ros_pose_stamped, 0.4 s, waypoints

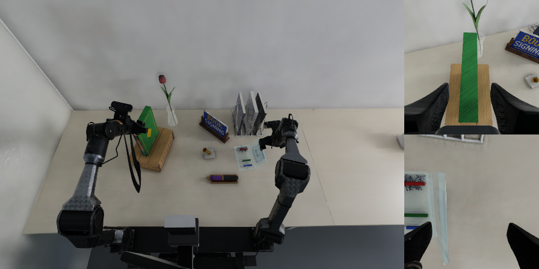R 409 -399 101, 8 1 -100, 11 -99 0, 99. L 403 234 324, 65 -20 -73, -29 -96 1, 55. Camera -100 -24 1043, 53 -2 -85, -2 -100 1
right_pose: {position: {x: 0.4087, y: -0.3992, z: 0.1008}, orientation: {x: -0.998, y: -0.057, z: -0.039, w: 0.002}}
right_gripper: {position: 0.0985}
left_pose: {position: {x: 0.4035, y: 0.2338, z: 0.3243}, orientation: {x: 0.920, y: -0.135, z: 0.362, w: 0.057}}
left_gripper: {position: 0.0550}

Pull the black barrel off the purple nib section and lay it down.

right_pose: {position: {x: 0.4012, y: -0.3833, z: 0.1034}, orientation: {x: -0.999, y: 0.000, z: -0.036, w: 0.015}}
right_gripper: {position: 0.0576}
left_pose: {position: {x: 0.3973, y: 0.2163, z: 0.3333}, orientation: {x: 0.919, y: -0.136, z: 0.366, w: 0.055}}
left_gripper: {position: 0.0483}
